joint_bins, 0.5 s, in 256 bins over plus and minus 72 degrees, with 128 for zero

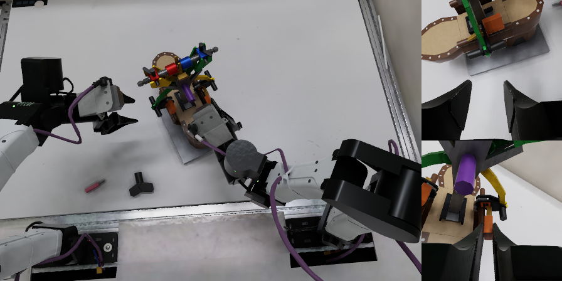R joints 60 93 25 69 41 -24, 293 -41 147, 94 33 2, 30 -87 39, 11. L joints -8 78 50 -26 56 62, 290 139 147, 21 -87 -45, -97 -13 -21, 44. Camera -30 -28 804, 33 -1 -94, -7 -100 -1

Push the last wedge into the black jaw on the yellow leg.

128 128 127 129 128 128 0 128 128 128 128 128 128 130
